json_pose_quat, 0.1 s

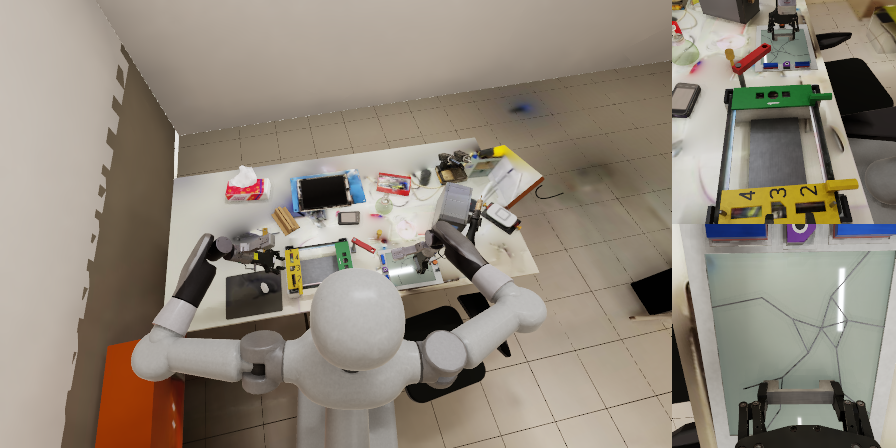R 416 -302 23, -1 9 -100, 99 15 0, 60. L 362 249 172, 8 -69 -72, -99 -12 0, 30. Camera -80 33 1331, 46 1 -89, 0 -100 -1
{"right": {"position": [0.416, -0.302, 0.023], "rotation": [0.035, -0.651, -0.758, -0.030], "gripper": 0.060}, "left": {"position": [0.362, 0.249, 0.172], "rotation": [0.248, 0.693, -0.616, 0.281], "gripper": 0.030}}

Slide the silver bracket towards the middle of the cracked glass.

{"right": {"position": [0.415, -0.302, 0.023], "rotation": [0.035, -0.651, -0.758, -0.029], "gripper": 0.069}, "left": {"position": [0.362, 0.250, 0.173]}}
